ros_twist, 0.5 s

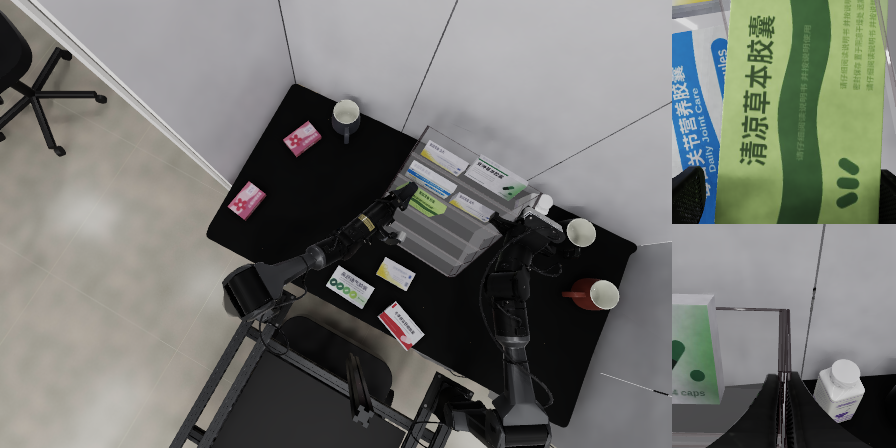R 477 -159 313, 90 -8 -42, -9 -100 0, 2. L 425 101 208, 92 -36 -15, -7 23 -97, 81. Camera 136 145 1065, 15 8 -98, 47 -88 0

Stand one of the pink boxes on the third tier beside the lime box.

right_twist: {linear: {x: 0.000, y: 0.000, z: 0.000}, angular: {x: 0.00, y: 0.00, z: 0.00}}
right_gripper: {position: 0.000}
left_twist: {linear: {x: -0.075, y: 0.030, z: 0.012}, angular: {x: -0.01, y: 0.01, z: -0.03}}
left_gripper: {position: 0.081}
